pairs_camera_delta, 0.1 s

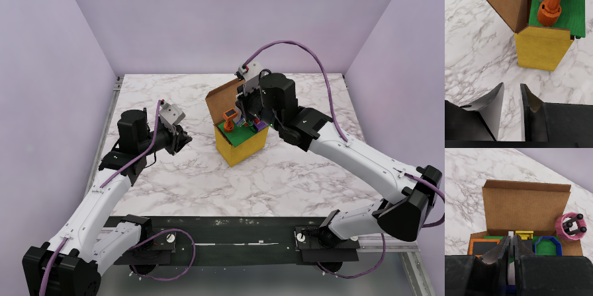R 50 -138 691, -52 -51 69, 82 -54 22, 6. L -114 -41 740, 69 -38 62, 68 64 -36, 20. Camera 848, 0 -48 -88

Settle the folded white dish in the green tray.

R: position x=-2 y=-1 z=-4 rotation rx=-0.1 ry=-1.1 rz=+0.4 grip=-6 | L: position x=+0 y=+0 z=+0 rotation rx=-0.1 ry=+0.1 rz=+0.0 grip=-1
